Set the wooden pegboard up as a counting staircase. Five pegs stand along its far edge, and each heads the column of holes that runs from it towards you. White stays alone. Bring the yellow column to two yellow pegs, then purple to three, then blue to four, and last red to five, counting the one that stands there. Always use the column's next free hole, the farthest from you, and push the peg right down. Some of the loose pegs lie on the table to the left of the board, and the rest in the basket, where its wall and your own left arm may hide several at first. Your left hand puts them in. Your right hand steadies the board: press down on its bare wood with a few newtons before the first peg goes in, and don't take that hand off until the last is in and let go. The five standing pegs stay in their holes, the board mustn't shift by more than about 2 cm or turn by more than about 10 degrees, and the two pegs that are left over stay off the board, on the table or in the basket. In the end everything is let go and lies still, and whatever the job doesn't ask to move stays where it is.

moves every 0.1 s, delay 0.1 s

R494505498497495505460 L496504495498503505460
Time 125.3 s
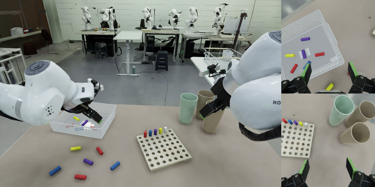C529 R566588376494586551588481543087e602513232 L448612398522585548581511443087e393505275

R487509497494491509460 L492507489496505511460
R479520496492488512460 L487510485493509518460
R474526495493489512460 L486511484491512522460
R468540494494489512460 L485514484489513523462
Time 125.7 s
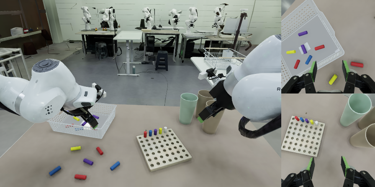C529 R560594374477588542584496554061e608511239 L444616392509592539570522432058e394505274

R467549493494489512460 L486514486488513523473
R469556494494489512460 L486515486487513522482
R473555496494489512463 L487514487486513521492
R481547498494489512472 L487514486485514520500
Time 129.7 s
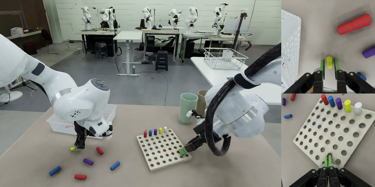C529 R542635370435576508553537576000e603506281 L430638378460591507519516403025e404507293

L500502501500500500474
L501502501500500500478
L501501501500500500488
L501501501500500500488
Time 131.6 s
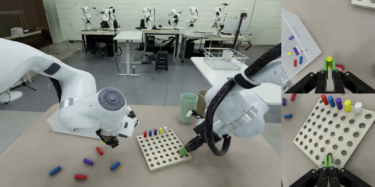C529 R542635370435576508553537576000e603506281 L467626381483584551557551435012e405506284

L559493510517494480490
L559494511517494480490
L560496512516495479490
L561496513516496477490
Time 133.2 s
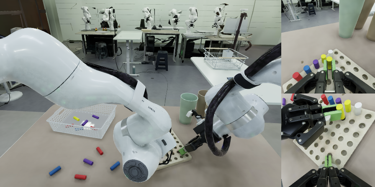C529 R542635370435576508553537576000e603506281 L527629394534538586593500463012e425521315

L501497500
hold
hold
hold
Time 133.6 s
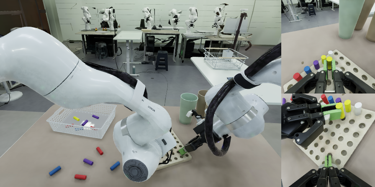C529 R542635370435576508553537576000e603506281 L527628394534538586593500463012e425520315

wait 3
L500503501
L500506501
L500506501
L501506501
L501506500
L501508500
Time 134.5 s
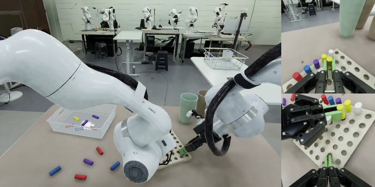C529 R542635370435576508553537576000e603506281 L526630394534538586593500463012e426521316

L502508500
L501506501
L501505501
L501505500
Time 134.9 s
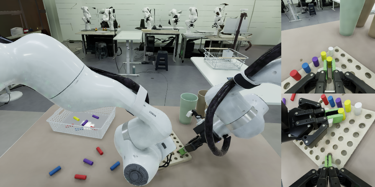C529 R542635370435576508553537576000e603506281 L526632394534538586593500463012e427522317

L501504500
hold
hold
hold
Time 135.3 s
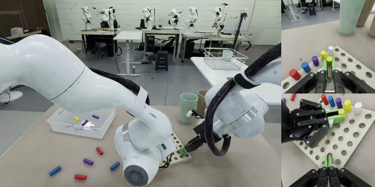C529 R542635370435576508553537576000e603506281 L526633394534538586593500463012e427523317

hold
L501500500499500500514
L500499500499500500512
L500499500499500500512
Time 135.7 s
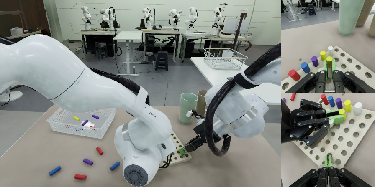C529 R542635370435576508553537576000e603506281 L527633394534538586593500463016e427523317

L499498501
L497494496497498503500
L493490492494497507500
L483478489489495512500
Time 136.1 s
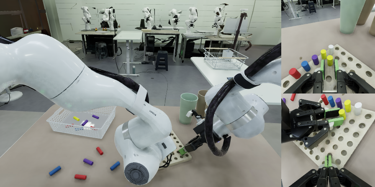C529 R542635370435576508553537576000e603506281 L526633393532542585593501464024e426522316

L473472489485494515500
L456471497483493515500
L445473504483494515500
L437482511482494515500
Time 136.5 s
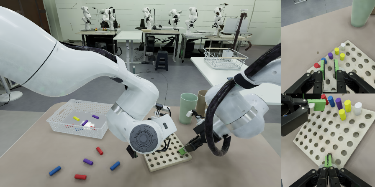C529 R542635370435576508553537576000e603506281 L513623391514564576595514471024e418514306

L439484514481495513500
L441489518480495512500
L441492519480496511500
L442494521479496510500
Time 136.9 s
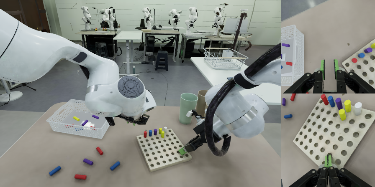C529 R542635370435576508553537576000e603506281 L487617399495582556593524473024e410509299

L444496522479496509500
L445498523478497507500
L446501525477497505500
L446504526477497502500
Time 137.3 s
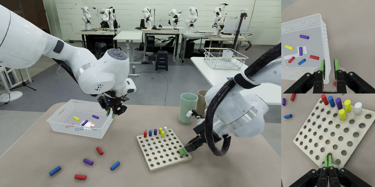C529 R542635370435576508553537576000e603506281 L461616410481594528592527471024e407510304

L447506526477497501500
L450511525477498499500
L451514525477498498500
L462517519478497495500
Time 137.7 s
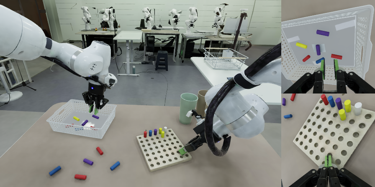C529 R542635370435576508553537576000e603506281 L438621421479598495593518467024e404518321

L472519512478497494500
L488516504483498494500
L496513501487499495500
L502504499494500497500
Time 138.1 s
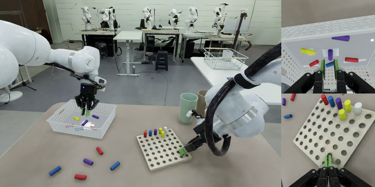C529 R542635370435576508553537576000e603506281 L427631426488593465595501468024e401532338

L501498499
L502495499
L501497497
L501498497
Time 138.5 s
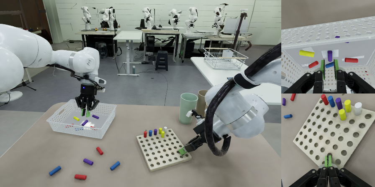C529 R542635370435576508553537576000e603506281 L427631426488593464595500468024e401534341

L501498498
L501498499
hold
hold
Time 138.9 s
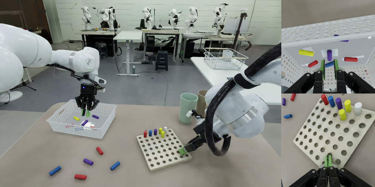C529 R542635370435576508553537576000e603506281 L427630425488592464595500468024e401534340

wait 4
L499509498
L498517495
L498521495
L498518497
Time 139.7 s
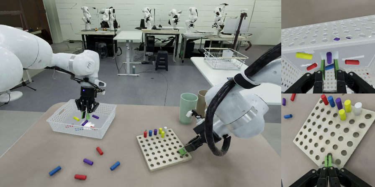C529 R542635370435576508553537576000e603506281 L426635424488592464595499468024e401534340

L499510499
L500508499
L500504500501500501476
L500502501501500501476
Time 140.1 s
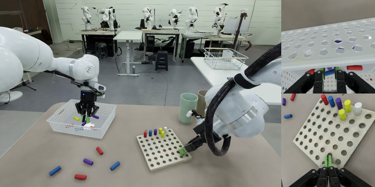C529 R542635370435576508553537576000e603506281 L426639423489593464595499468022e401534341

L499500501500500501480
L499499500500500500488
L499500500500500500488
L500500500500500500488
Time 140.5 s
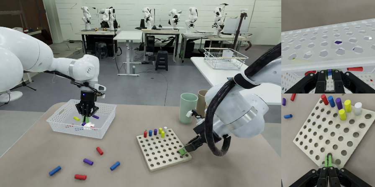C529 R542635370435576508553537576000e603506281 L426639423488593464595500468012e401534340

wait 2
L501493501
L501485502
L507472503509502504490
L512465502519503507490
L528459492524504507490
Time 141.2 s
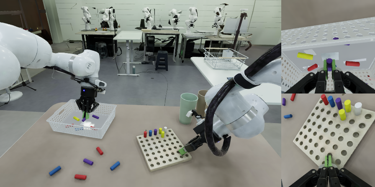C529 R542635370435576508553537576000e603506281 L428631425485595473594506467012e402530336

L536459484523503505490
L545470481523503503490
L551479477524503501490
L555489473524503499490
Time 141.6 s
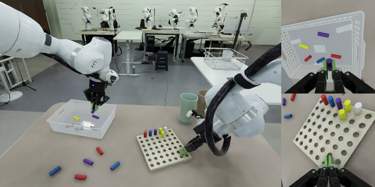C529 R542635370435576508553537576000e603506281 L445615419479597508592523467012e405514314

L555493474523504497490
L556499473522504495490
L556502474523503493490
L556506474522504491490
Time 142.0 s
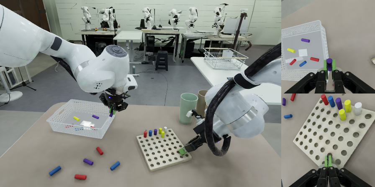C529 R542635370435576508553537576000e603506281 L470611408486590541592527471012e407508298

L557507475522505490490
L554511478520504489490
L533508488512502492490
L534510489511503492490
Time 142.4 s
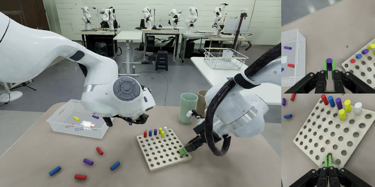C529 R542635370435576508553537576000e603506281 L492615397502576565594522472012e410508295

L523504496508503494490
L537513489512504492490
L524509495508502494490
L539515491512504489490
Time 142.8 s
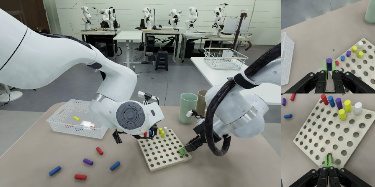C529 R542635370435576508553537576000e603506281 L504618393512566574594516471012e414510299

L538518495515505486490
L542524498519508483490
L526523504514506486490
L513514510509504489490
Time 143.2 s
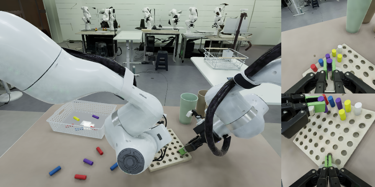C529 R542635370435576508553537576000e603506281 L518626390529545584594504465012e421515307

L505503508504502495490
L503501502
hold
hold
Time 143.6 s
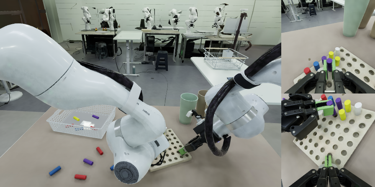C529 R542635370435576508553537576000e603506281 L521628393534538586593500463012e424518311

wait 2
L501501500
L501503501501500499490
L501506501
L501509501
L501509500
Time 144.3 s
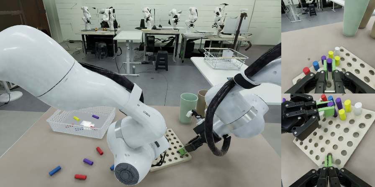C529 R542635370435576508553537576000e603506281 L521630393534537586593500463012e424518312

L501507501
L501505501
L501505501
L501505501
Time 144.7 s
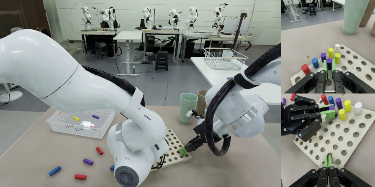C529 R542635370435576508553537576000e603506281 L521632393534537586593500463012e425520313

L501504501
L501503501
hold
hold
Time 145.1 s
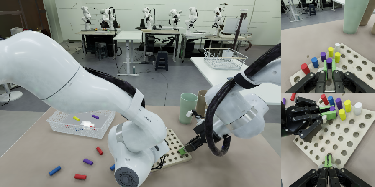C529 R542635370435576508553537576000e603506281 L521633393534537586593500463012e426520314

hold
hold
hold
hold
hold
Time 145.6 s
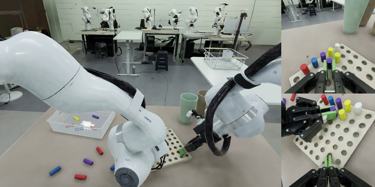C529 R542635370435576508553537576000e603506281 L521633393534537586593500463012e426520314

L500500500499500500514
L500499500499500500512
L500499500500500500512
L500497501
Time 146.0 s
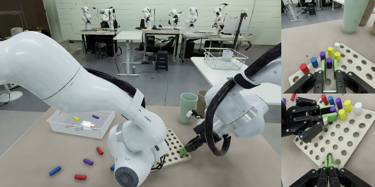C529 R542635370435576508553537576000e603506281 L521634393535538586593499463023e426520314

L496494495495497500500
L493491490490494499500
L482482484483489498500
L472481479478485497500
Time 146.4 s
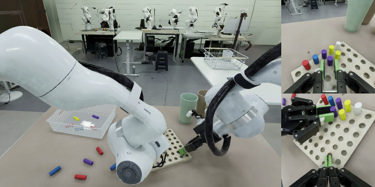C529 R542635370435576508553537576000e603506281 L519632390530546584595494470024e423518311

L461485477476483496500
L457487478477482495500
L453494478477482495500
L454494479477482494500
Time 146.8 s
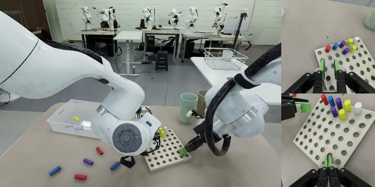C529 R542635370435576508553537576000e603506281 L503627382514571569598481500024e414510299

L456496482479482493500
L472498487487489495500
L475498488488491495500
L482500491490491496500
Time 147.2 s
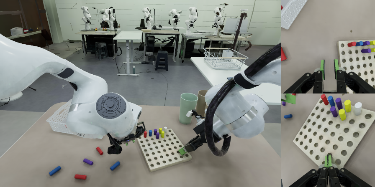C529 R542635370435576508553537576000e603506281 L488626376508586551593475527024e406506287

L471499490487490494500
L480498492491492495500
L469500487486489493500
L462500485481483490500
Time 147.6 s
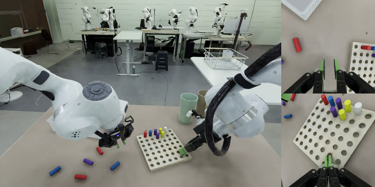C529 R542635370435576508553537576000e603506281 L478627373508592537585474545024e402505281

L452501482476482488500
L454500484478483487500
L458502484478483488500
L461504486478484488500
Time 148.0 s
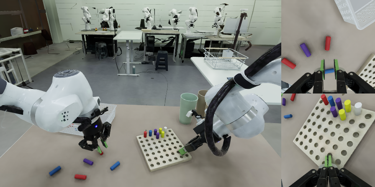C529 R542635370435576508553537576000e603506281 L459628367517598509564482575024e393505276

L463503487478485488500
L474502492483489490500
L483501495487493492500
L496501498494497496500
